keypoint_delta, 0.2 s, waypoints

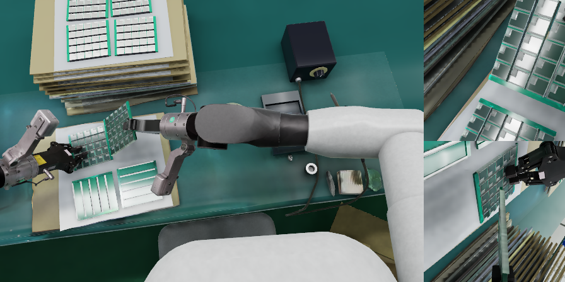R -198 703 267, -79 57 22, -60 -78 -16, 5. L -346 790 228, 43 78 45, 71 2 -71, 16. Camera 815, 0 95 31, 100 0 0

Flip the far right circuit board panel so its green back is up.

R501475502496495501502503502 L502507497502501493496502500
